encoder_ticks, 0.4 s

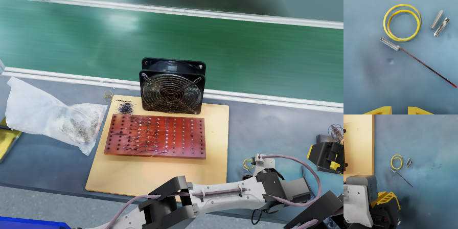R joints -49 99 96 -90 -40 -42, 279 -385 226, 47 46 -76, 0 -86 -52, 94. L joints -70 149 133 -65 -35 -64, 274 -237 40, 59 8 -81, -2 -99 -11, 9. Camera -116 -44 968, 54 7 -84, 13 -99 0
1489,3179,3141,1028,1588,1572,94,1251,3744,3564,1308,1650,1324,9

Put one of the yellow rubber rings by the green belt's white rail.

1489,3179,3141,1028,1588,1572,94,1237,3712,3616,1262,1619,1299,2
